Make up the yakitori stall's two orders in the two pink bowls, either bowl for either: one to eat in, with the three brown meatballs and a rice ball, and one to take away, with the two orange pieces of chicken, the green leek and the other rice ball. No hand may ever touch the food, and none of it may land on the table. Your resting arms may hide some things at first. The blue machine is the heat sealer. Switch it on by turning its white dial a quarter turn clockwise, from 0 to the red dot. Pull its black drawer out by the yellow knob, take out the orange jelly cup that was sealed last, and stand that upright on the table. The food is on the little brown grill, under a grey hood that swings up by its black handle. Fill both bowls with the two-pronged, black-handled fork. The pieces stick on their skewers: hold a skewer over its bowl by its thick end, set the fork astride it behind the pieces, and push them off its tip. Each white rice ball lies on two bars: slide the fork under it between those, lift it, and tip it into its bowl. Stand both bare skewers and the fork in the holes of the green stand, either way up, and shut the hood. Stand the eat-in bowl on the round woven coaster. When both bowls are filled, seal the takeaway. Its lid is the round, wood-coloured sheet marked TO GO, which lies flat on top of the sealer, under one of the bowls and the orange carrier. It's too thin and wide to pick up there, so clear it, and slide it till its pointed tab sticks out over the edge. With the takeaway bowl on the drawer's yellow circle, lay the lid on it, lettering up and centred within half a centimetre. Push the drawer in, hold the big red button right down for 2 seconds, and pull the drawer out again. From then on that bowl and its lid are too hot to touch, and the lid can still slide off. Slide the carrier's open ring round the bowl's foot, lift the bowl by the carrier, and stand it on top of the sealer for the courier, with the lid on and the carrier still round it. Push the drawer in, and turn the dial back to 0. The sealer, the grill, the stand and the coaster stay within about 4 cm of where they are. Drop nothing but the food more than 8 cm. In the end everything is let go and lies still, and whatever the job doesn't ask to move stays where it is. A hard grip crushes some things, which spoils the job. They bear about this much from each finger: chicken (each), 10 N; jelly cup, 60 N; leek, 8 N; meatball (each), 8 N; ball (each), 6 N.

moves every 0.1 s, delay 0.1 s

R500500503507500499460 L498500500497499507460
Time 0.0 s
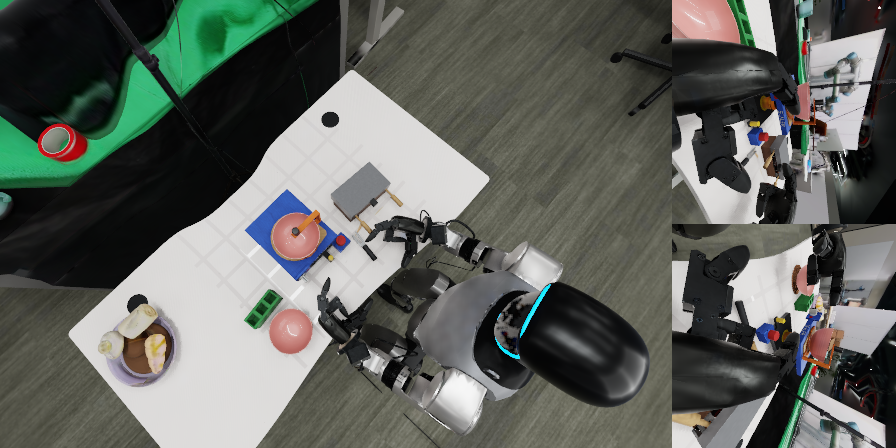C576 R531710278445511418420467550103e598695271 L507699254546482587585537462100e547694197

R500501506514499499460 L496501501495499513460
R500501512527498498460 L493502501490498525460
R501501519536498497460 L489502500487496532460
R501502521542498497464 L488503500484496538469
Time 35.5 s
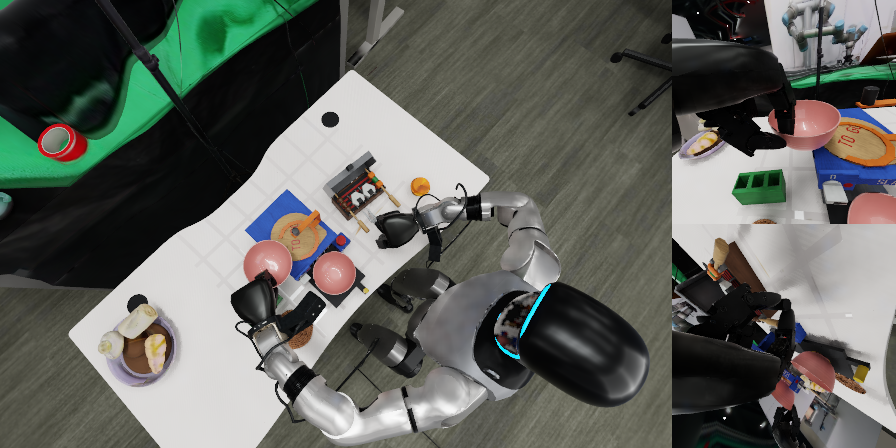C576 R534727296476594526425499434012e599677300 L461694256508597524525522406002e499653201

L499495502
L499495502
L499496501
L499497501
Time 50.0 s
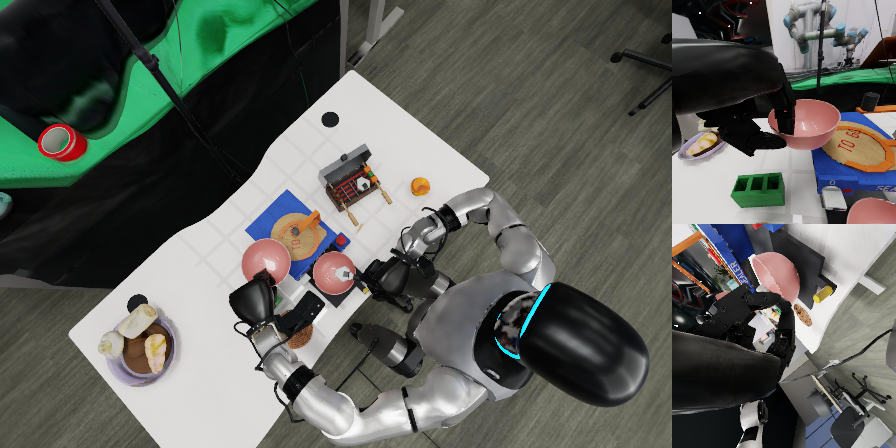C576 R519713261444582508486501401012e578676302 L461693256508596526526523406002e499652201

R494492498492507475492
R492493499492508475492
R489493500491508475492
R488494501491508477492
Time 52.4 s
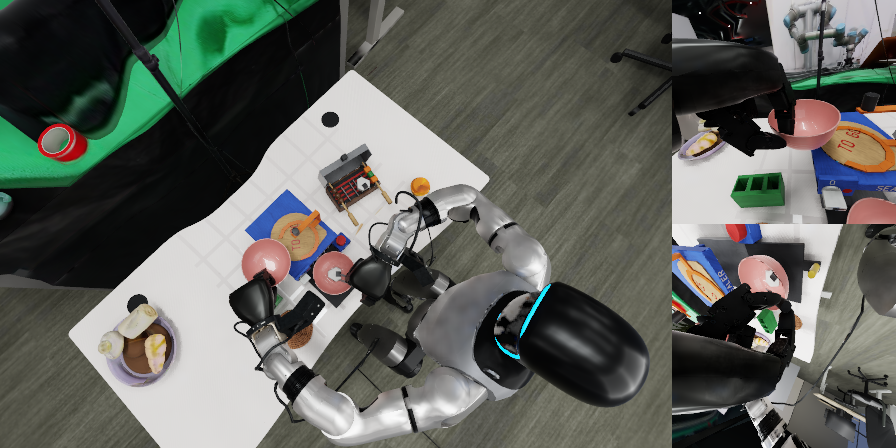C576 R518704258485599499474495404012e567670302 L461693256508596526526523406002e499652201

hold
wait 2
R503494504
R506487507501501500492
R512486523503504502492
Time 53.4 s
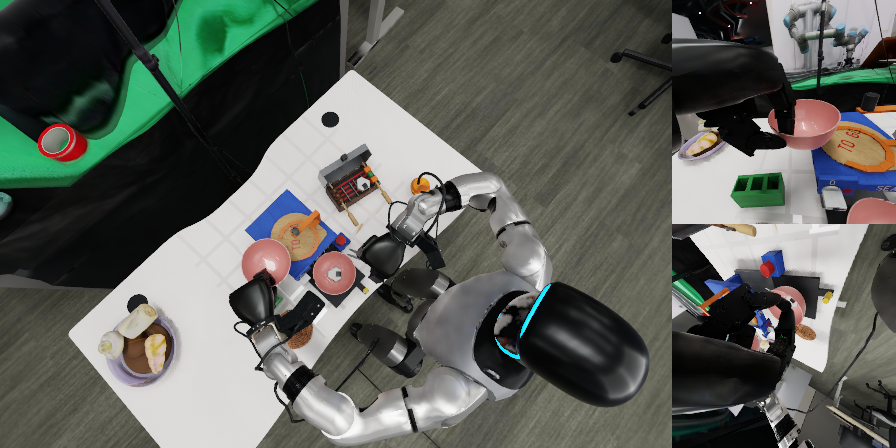C576 R527704277478597513457502410012e584667306 L461693256508596526526523406002e499652201

R528528549517525524492
R522531546518525524492
R517530545520523523492e538519475
R509525537517518519492e521522478
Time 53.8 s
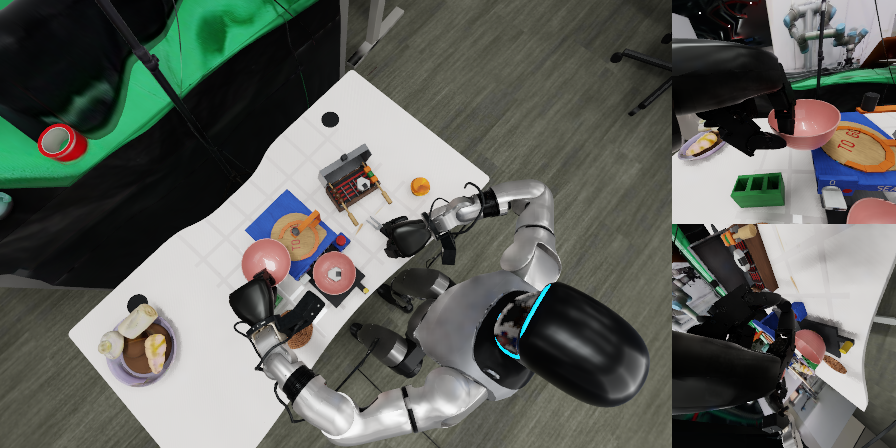C576 R537715291466587536432504427012e604669303 L461693256508596526526523406002e499652201

R505522530513514515492
R497518520507507509492
R495521513503503504492
R493519509
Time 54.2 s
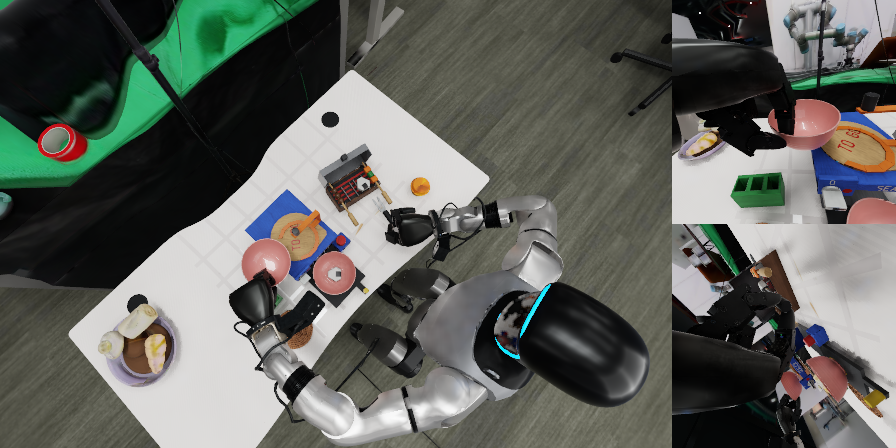C576 R538723303461575554420502439012e608675298 L461693256508596526526523406002e499652201

R494517506
R495512504
R495508502498498499492
R495506501498498499492
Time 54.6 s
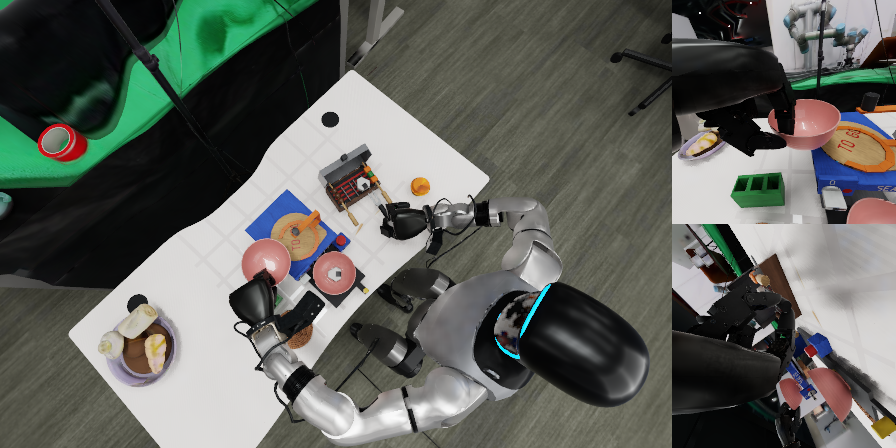C576 R535726308460573556420502440012e604678298 L461693256508596526526523406002e499652201

R494505500497499499492
R496505497497499499492
R498504494
R498503495
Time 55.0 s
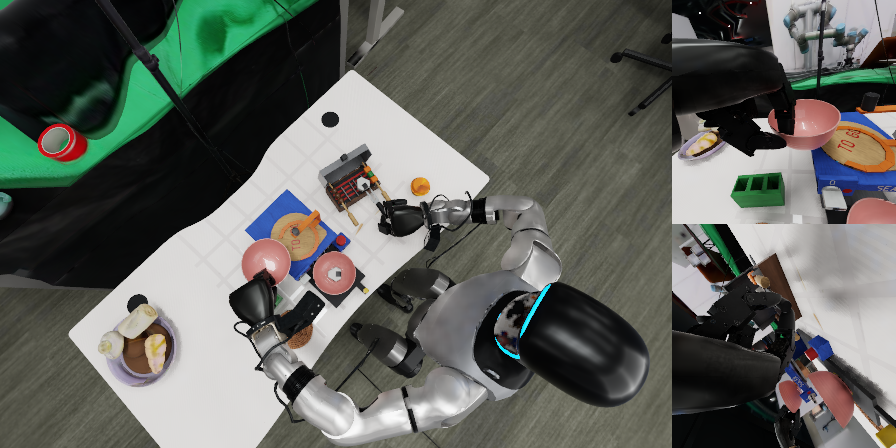C576 R534727310460574555421503439012e602678298 L461693256508596526526523406002e499652201

R498503494
R498503495
R498502494
R499502495
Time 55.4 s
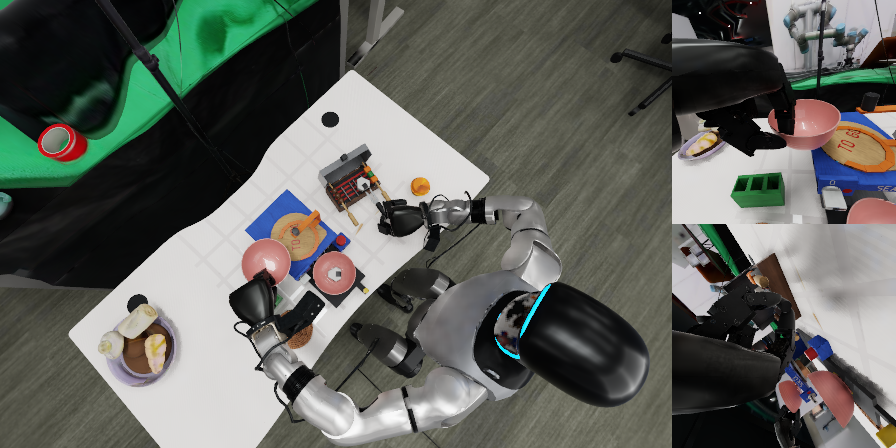C576 R534727309460574554421502439012e602678298 L461693256508596526526523406002e499652201

R500502496
R500501497
R500501498
hold
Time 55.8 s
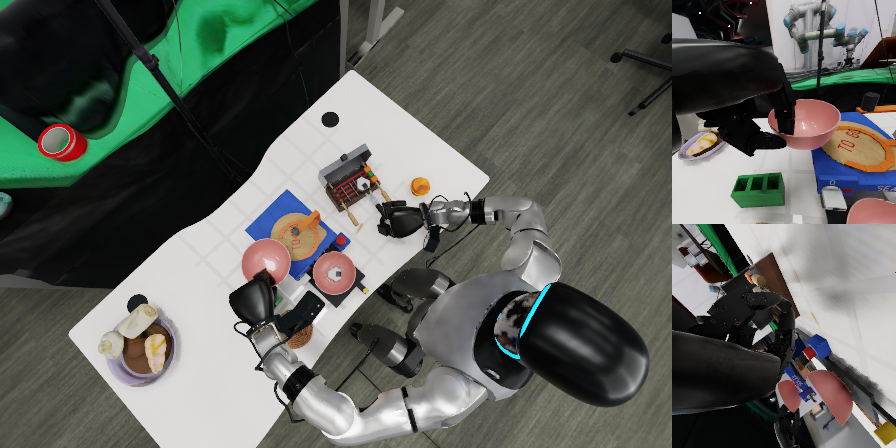C576 R534727308460575553421501439012e602678298 L461693256508596526526523406002e499652201

hold
hold
hold
R499500498
R498500497
R499500498
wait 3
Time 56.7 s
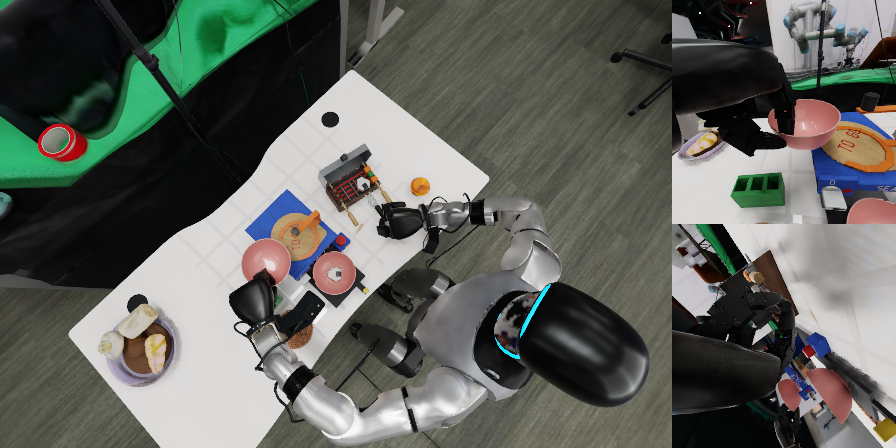C576 R533727308460575553421501439012e602679298 L461693256508596526526523406002e499652201

R499500501
R498499503502500501492
R498500504
R498500505
R497499505
R497499505
R497500505
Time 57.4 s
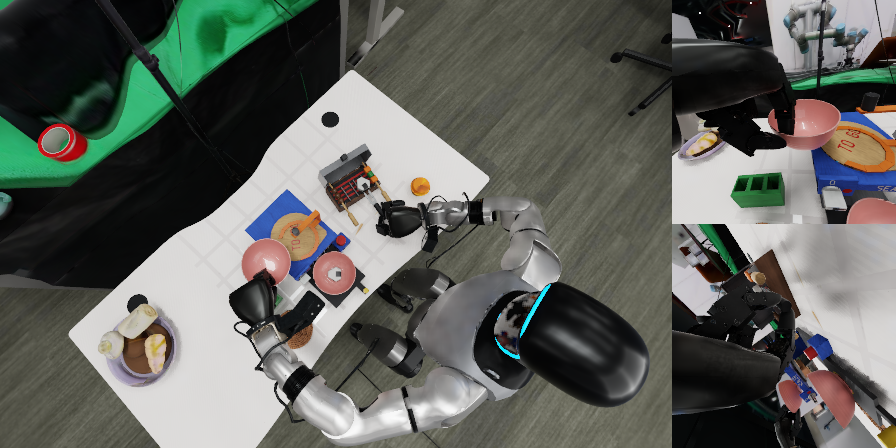C576 R533727309460574554421501439012e601679298 L461693256508596526526523406001e499652201

R497500505
R496500506
R495500507
R496500507
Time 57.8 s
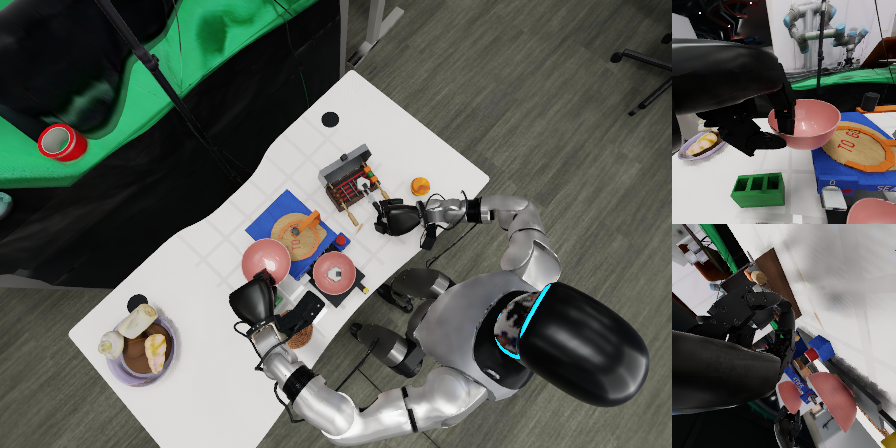C576 R531727311459573554421502438012e600679299 L461693256508596526526523406001e499652201

R496500507
R496499508
R495499507
R495499508
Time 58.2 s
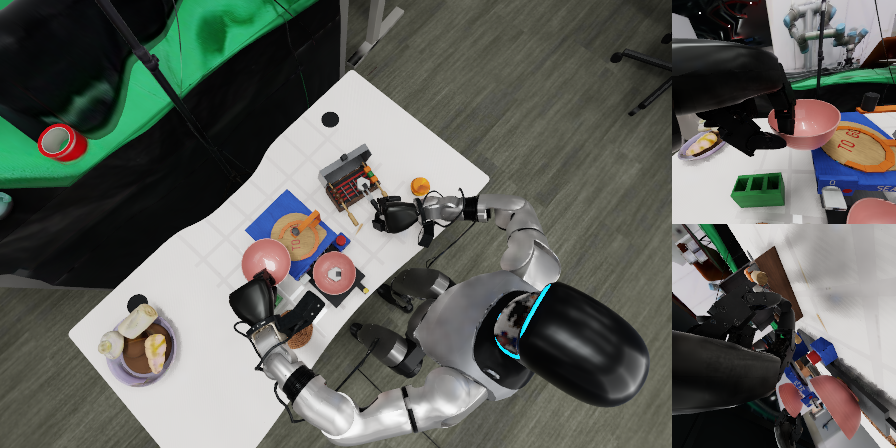C576 R530728313459574554421502438012e598679299 L461693256508596526526523406001e499652201

R495499509
R496499508
R496499508
R495498509
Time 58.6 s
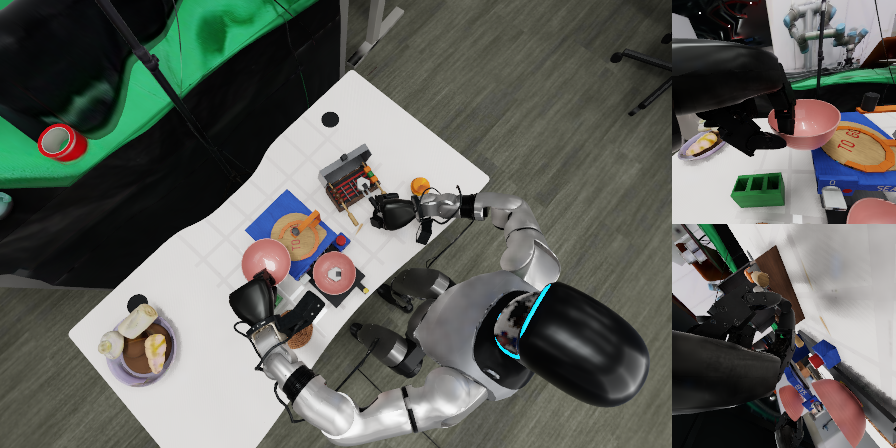C576 R529728314459574554421502438012e596679299 L461693256508596526526523406001e499652201

R495498508
R496498508
R495498508
R496496508
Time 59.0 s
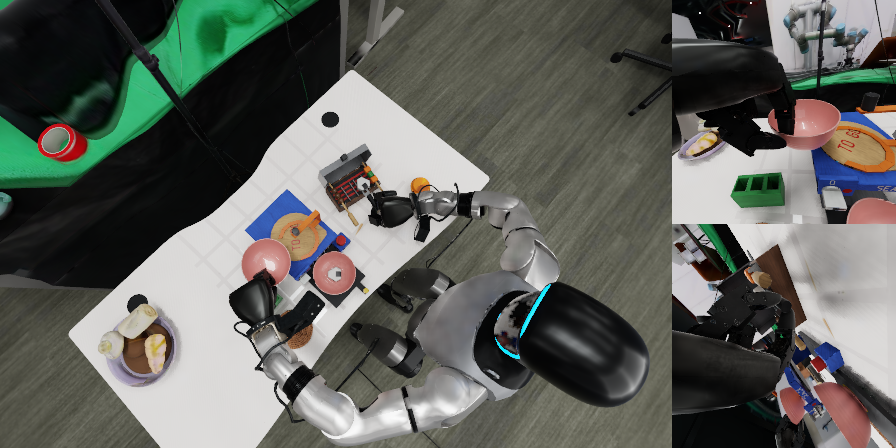C576 R528728316459574554422502438012e595679300 L461693256508596526526523406001e499652201

R496494507501501501492
R498491504502501502492
R498489504503501502492
R499488504503500503492
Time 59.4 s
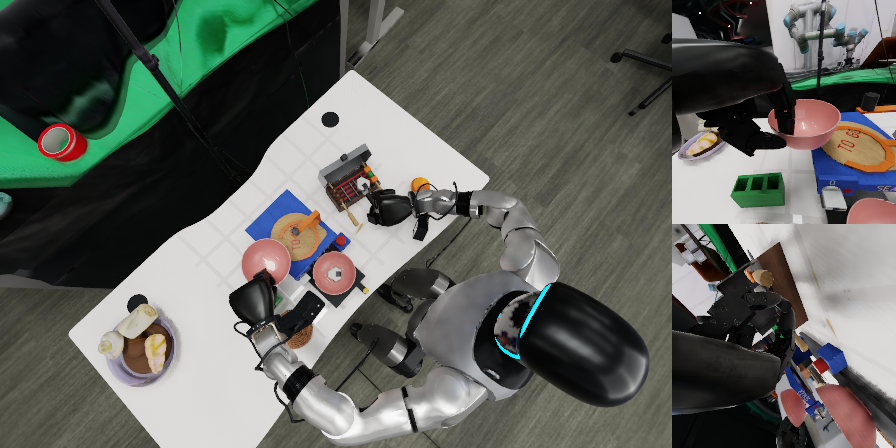C576 R527727317460574555421502439012e594679300 L461693256508596526526523406001e499652201

R499487504503499503492
R499486504503500503492
R499486504502500502492
R499486504502500502492
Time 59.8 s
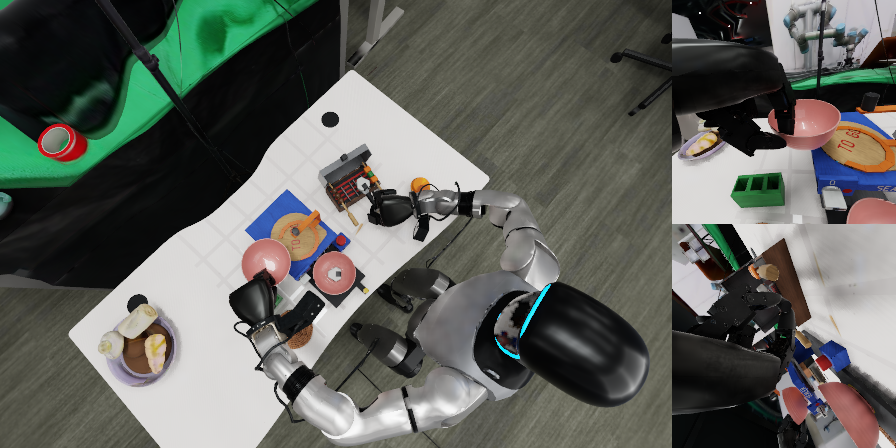C576 R526724315457572555422501438012e595678300 L461693256508596526526523406001e499652201

R503488508503501501492
R503489508503501501492
R504489507503502501492
R504488507503502501492
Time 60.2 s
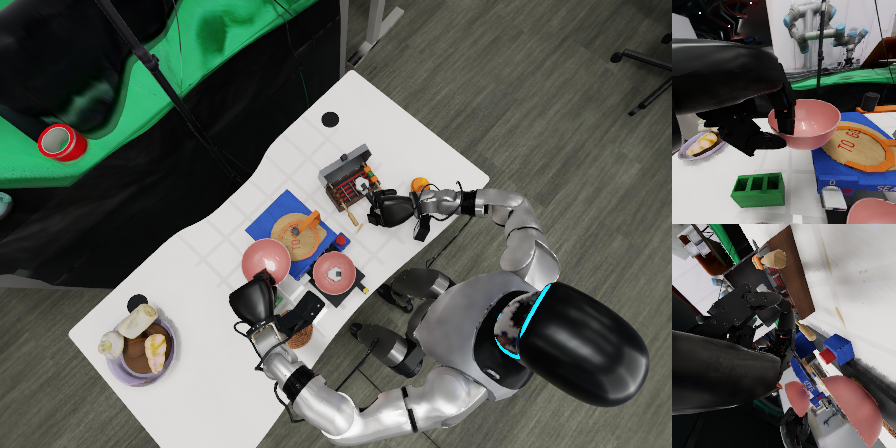C576 R526722315456571556422501437012e597677301 L461693256508596526526523406001e499652201

R503489507503502501492
R502492508
R502494508
R503495509
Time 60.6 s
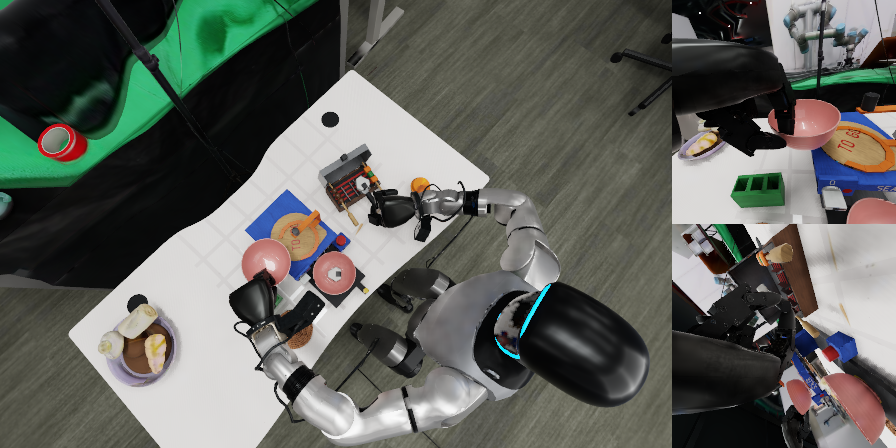C576 R526720315456570556422501438012e597676301 L461693256508596526526523406001e499652201

R503496509
R503496509
R502497506
R501498504
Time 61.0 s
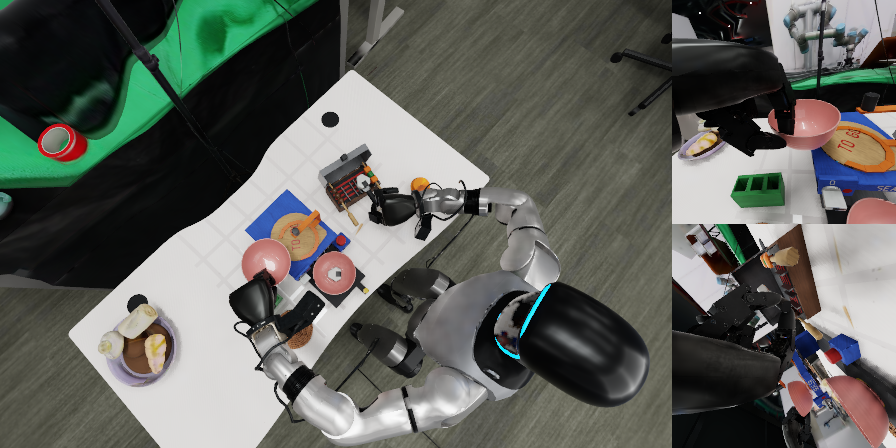C576 R527719316457569558421502438012e598676301 L461693256508596526526523406001e499652201

R501499502
hold
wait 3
R497495488500495500492
R493489477500490500492
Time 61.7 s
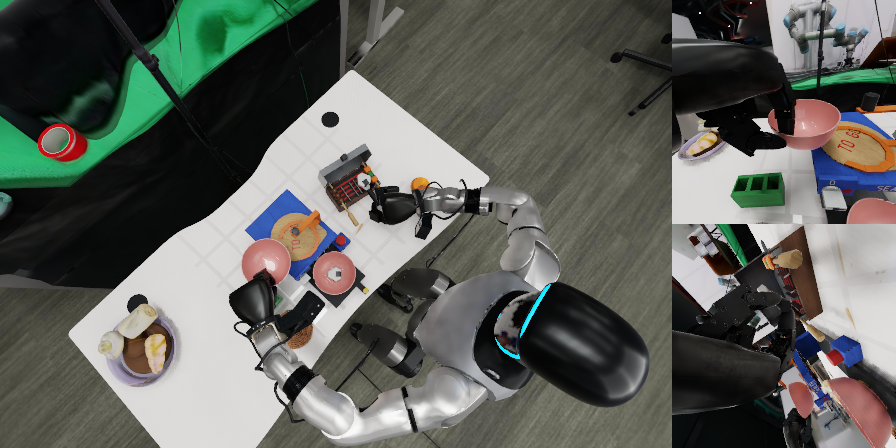C576 R527718316456569558421502438012e598675302 L461693256508596526526523406001e499652201

R489483461500484499492
R488480450500480499492
R487478445500478499492 L500501487500497500500
R487478444500478499492 L500502475500494500500
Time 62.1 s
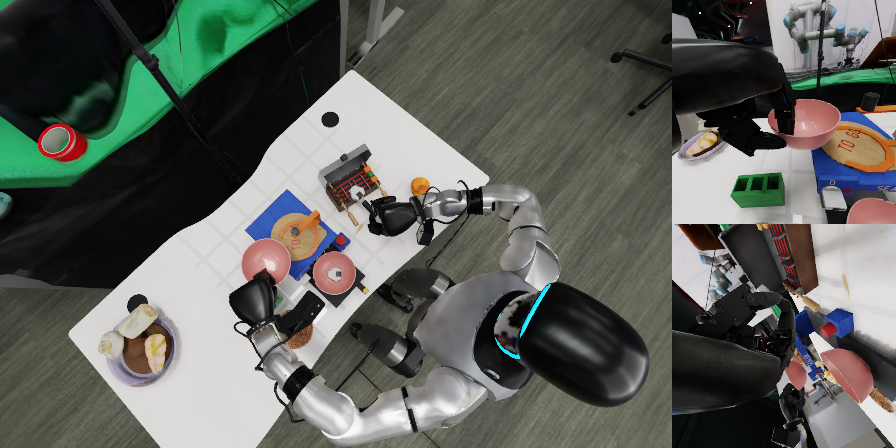C576 R523711302445569547435501424012e597673303 L461693255508596526526523406001e500652198

R487480444501478499492 L504509461500491499500
R488481443501478499492 L508515455501489499500
R487483440499477499492 L514524454500489499500
R486484437498477499492 L518530458500491499500
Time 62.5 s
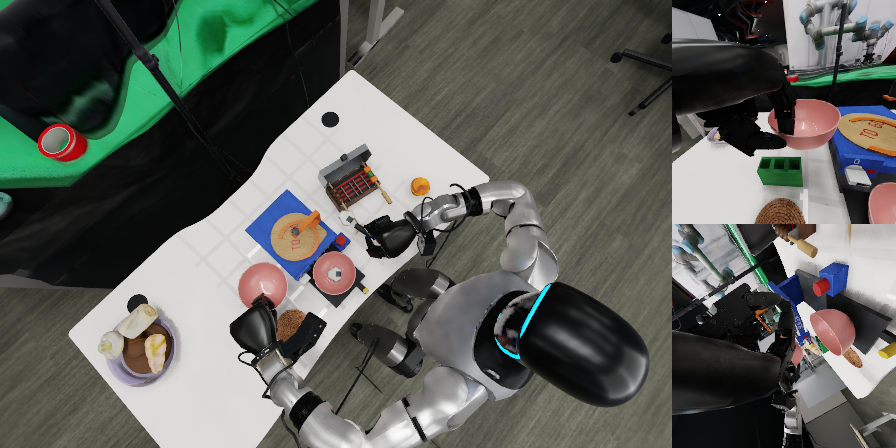C576 R519704288437568537453504412012e593672305 L461696241504596526538523410001e503650190

R487488437498477498492 L525533464500496499500
R488489437499477498492 L530534466500500499500
R490494437499477498492 L535526473499509500500
R490497437499477498492 L538518479499515500500
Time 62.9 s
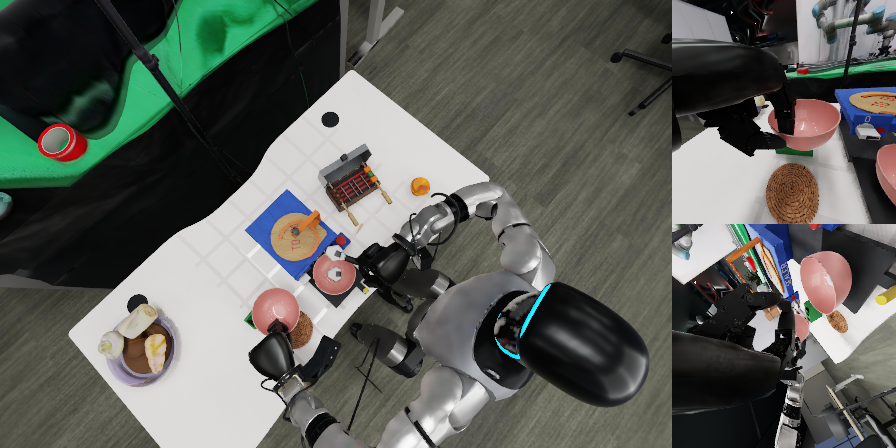C576 R513698265429568517481504402012e579673303 L471708227504596527541523412001e507650182

R491504440499478498492 L538509491499521500500
R492508443500479498492 L538505500499524498500
R495511456500484499492 L530503505498522498500
R497512467501488500492 L523502505498517498500
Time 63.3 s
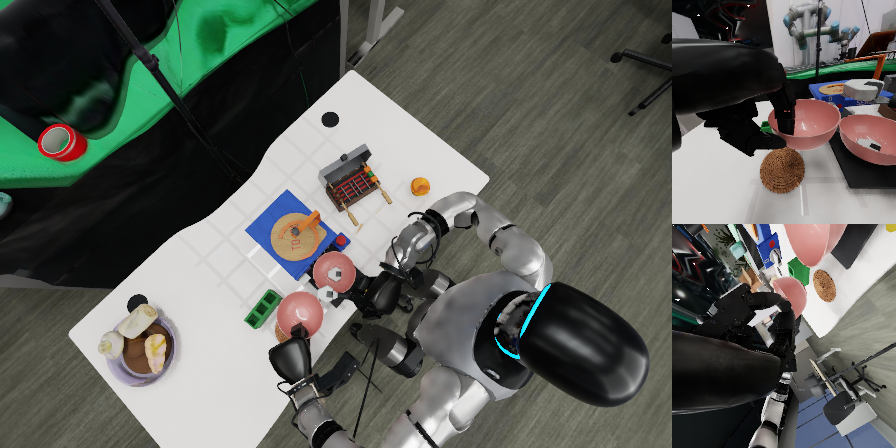C576 R509699247428569499504503400012e568675298 L482708227510596525517524404001e508649181

R499508480501492500492 L514503502498509499500
R500502486500495501492 L509505499498504498500
R501499490500496501492 L506505497498502498500
R501498490499497501492 L504505496
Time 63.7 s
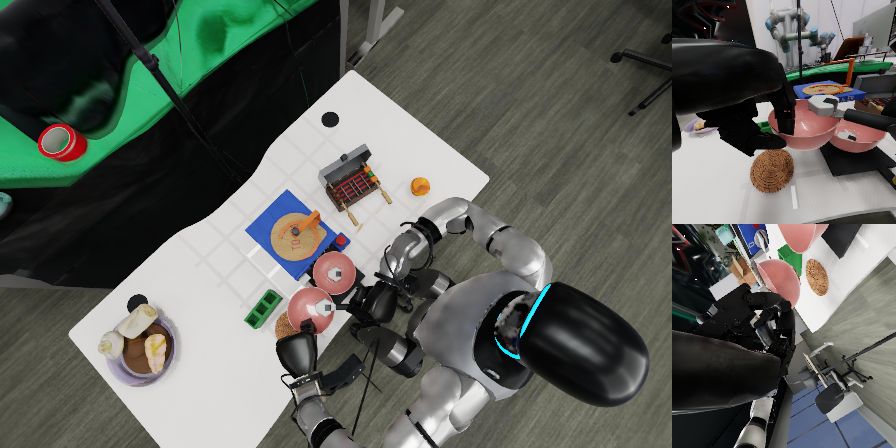C576 R509701244428570497508504400012e565676296 L485708229512596524509523403001e508649181

R501498490499497500492 L503504496
R501497490499497501492 L503504496
R501498493 L503504496
R500499496 L502503497
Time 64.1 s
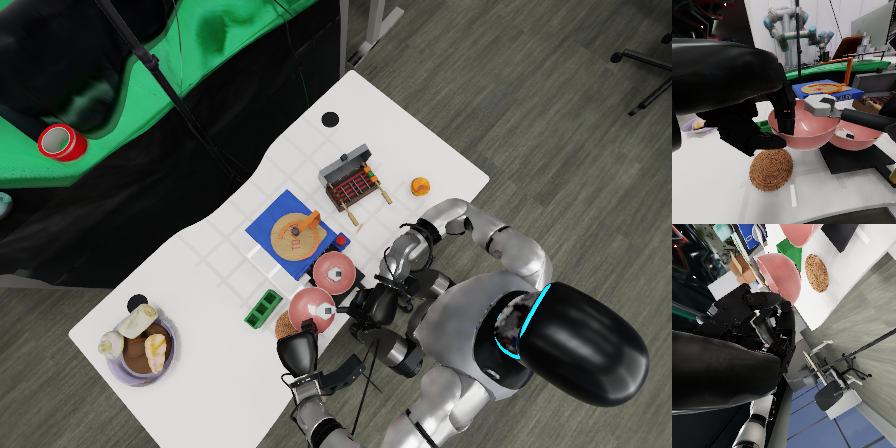C576 R509701242428569495509503401012e564676295 L485709228512596523508522403001e508649181

R500499498 L502502498
hold
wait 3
R499498498500502493492
R498496497499504487492
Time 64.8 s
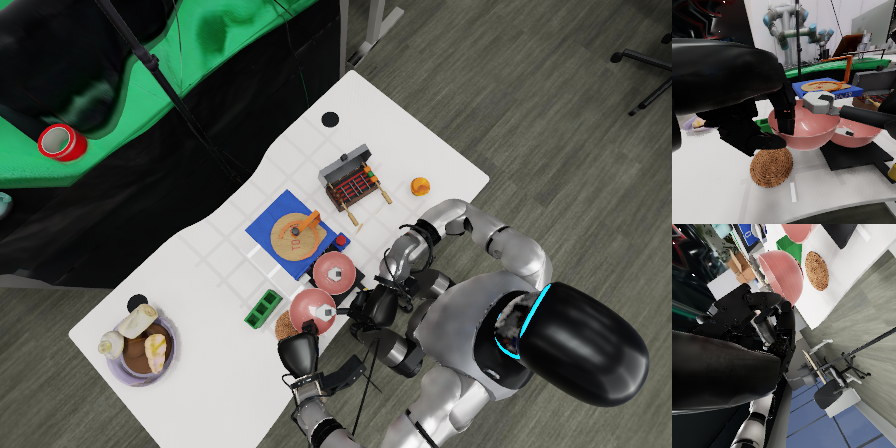C576 R509701242429570496510504401012e563676295 L485709228513597523509522403001e508649181

R497494496497506479492
R496493498497508476492
R495493497496508474492
R495493497496509473492
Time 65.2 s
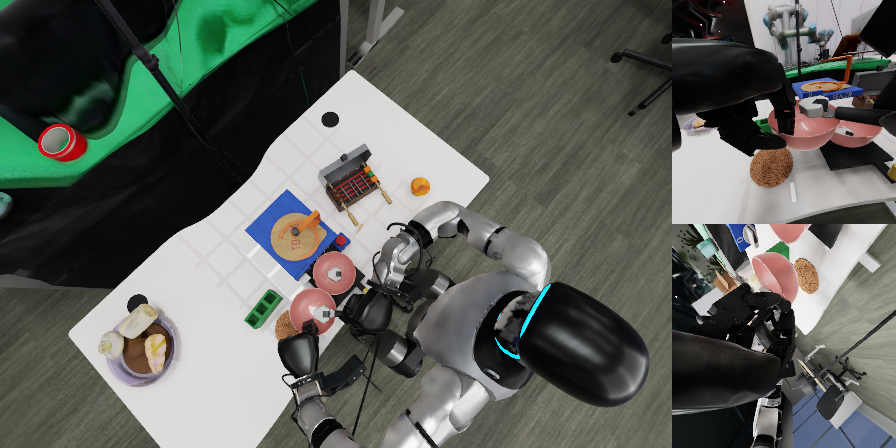C576 R508698240448585499504501400012e556672292 L486709228513597523509522403001e508649181

R492494498495509473492
R491494498494509473492
R489495500494509474492
R489495500494510474492
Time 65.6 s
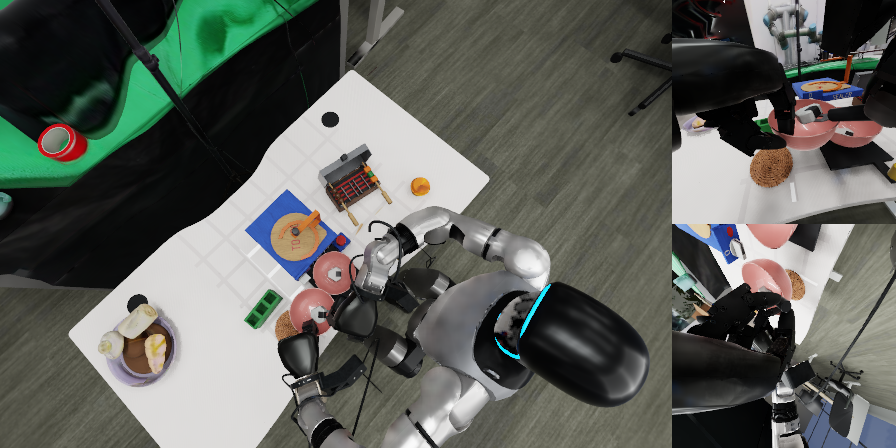C576 R505696238476597500494498400012e549667287 L486709228513597523509522403001e508649181

R491495501495508479492
R494496501495507484492
R496497503497504491492
R498498502497503495492
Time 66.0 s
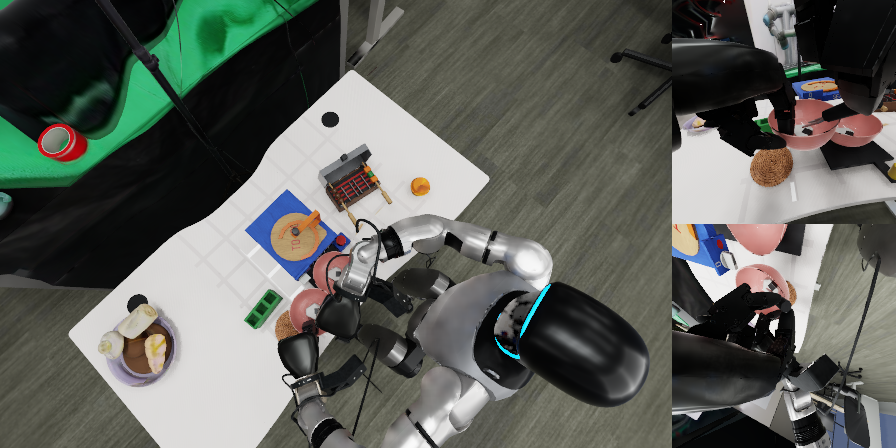C576 R503695238495600497486497401012e545663282 L486709228513597522509521403001e508649181

R499498501
R500498500
R508489500500499506492
R516480500501496512492
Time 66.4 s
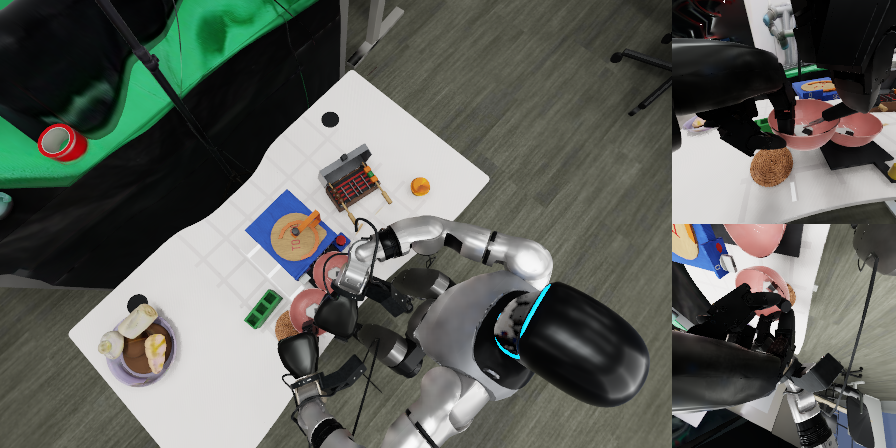C576 R503695238496600497486496401012e546663283 L486709228513597522509521403001e508649181

R519476500502495516492
R515478503503497515492
R508487504502499509492
R502493505501501504492
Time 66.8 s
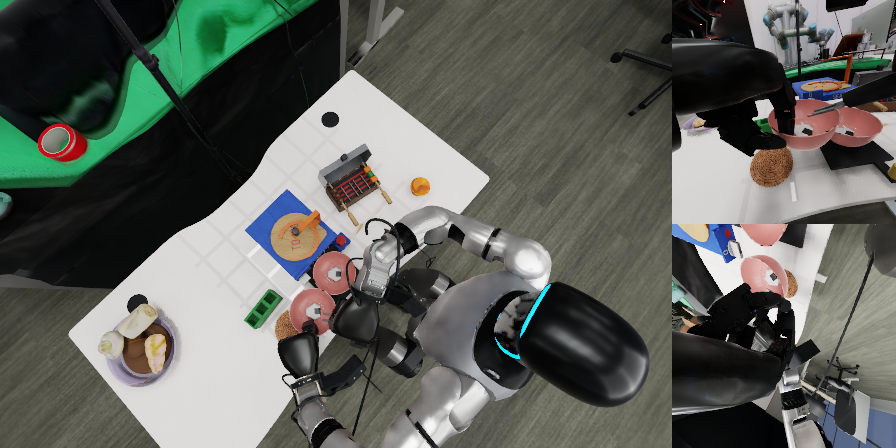C576 R510688236479598497495496400012e549665288 L486709228513597522509521403001e508649181

R497499507500503501492
R497500508500504500492
R497500508501503500492
R497500508501503500492
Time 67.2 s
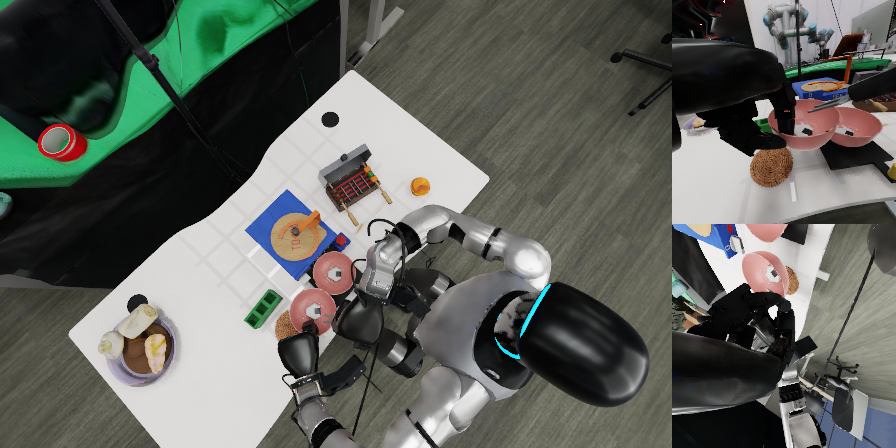C576 R510687236479598498494496400012e549665289 L486709228513597523509522403001e508649181

R498500505
R498500503
R499500502
hold
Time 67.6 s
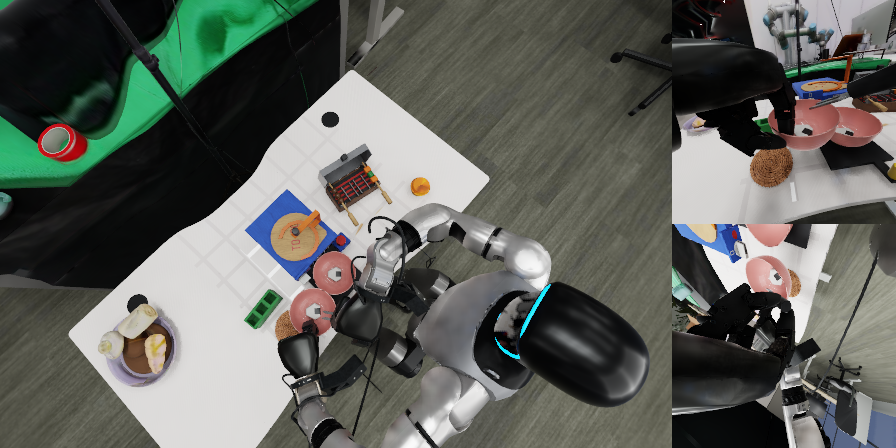C576 R509687237479598498493497400012e550665289 L486709228513597523509522403001e508649181

hold
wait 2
L493507492501495500500
L486513484501490500500
R499500506495505498492 L478521474500484500500
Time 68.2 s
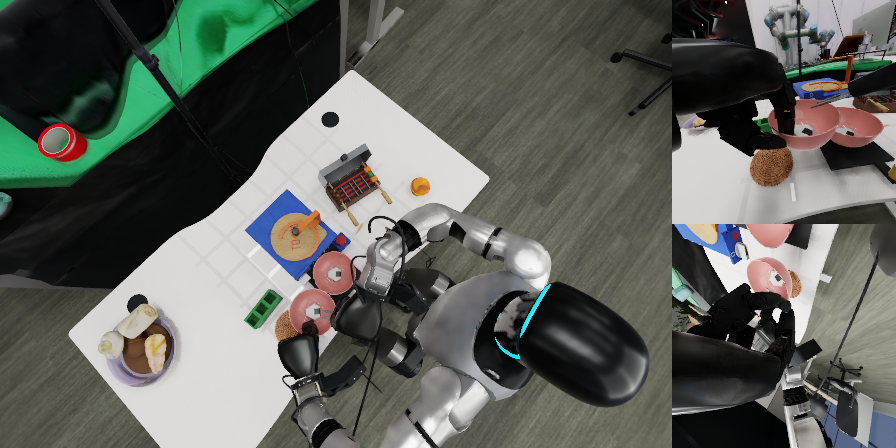C576 R509687238479598499493497400012e551666290 L484711226512596524513522403001e508651181

R498501512491510495492 L475524471500481500500
R496501522483519490492 L478525474500480501500
R495500527479524488492 L481523478500481501500
R494499532475528486492 L487521486500487501500
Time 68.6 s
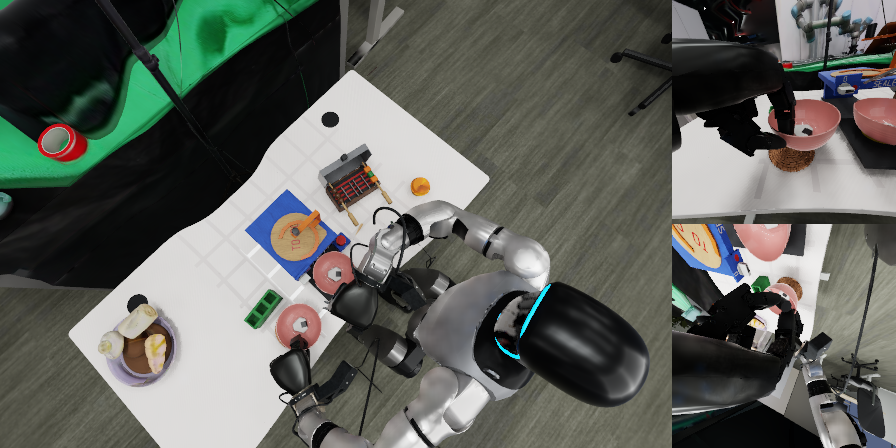C576 R508689245488598486471483406012e555669293 L478720218508596527533523409001e508658182

R493498533474528486492 L492520492499493501500
R492497534474529486492 L496517495499497501500
R492498534474529486492 L497515495
R493498530477526488492 L498510494
